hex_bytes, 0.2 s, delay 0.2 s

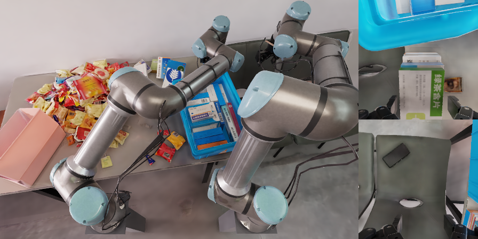R 400 770 753, -3 98 17, -98 1 -21, 66. L 165 895 868, -1 98 19, -100 0 -6, 78. Camera 993, -2 87 50, 100 2 0

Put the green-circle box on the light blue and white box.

8008008008008008003EA901A6E6A38008008001BB
